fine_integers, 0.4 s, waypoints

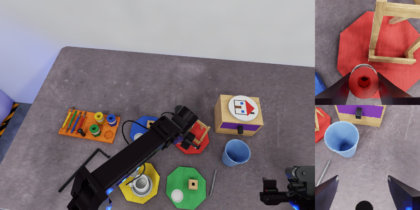R 294 -314 200, 57 8 -82, 14 -99 0, 69. L 459 -52 46, 35 -21 -91, -50 -86 1, 35. Camera 152 -4 782, 51 7 -86, 12 -99 -1
29422,-31370,19973,-29450,-2075,-9357,6928,45874,-5235,4582,28593,-7684,6100,3548

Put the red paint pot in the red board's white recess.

29401,-31363,19972,-29465,-2080,-9359,7016,45808,-5119,4390,28678,-7701,5994,5048
